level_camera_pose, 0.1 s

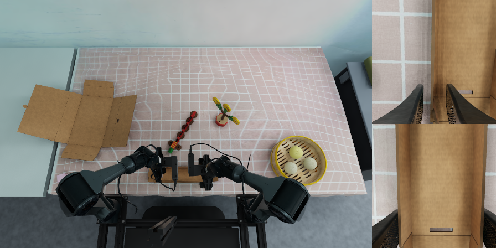R 63 992 130, -26 97 0, -2 -1 100, 73. L -106 989 161, 16 99 -1, 1 -2 -100, 22. Camera 1016, 0 94 35, 100 0 0
R516748282474597500498499600073 L473747290516599499501498400022

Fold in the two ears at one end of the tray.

R516751282474597500498500600072 L472741291525597500501500400022
